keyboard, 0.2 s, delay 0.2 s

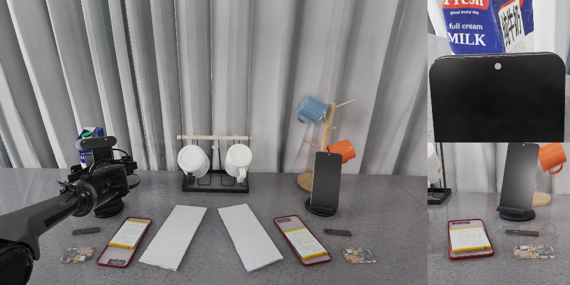R 285 351 172, -1 -1 100, 100 1 1, 100. L -312 334 611, -49 31 81, 86 3 51, 93. Camera 476, 0 39 92, 100 0 0

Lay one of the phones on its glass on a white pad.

L> a2 f1 w3 x1
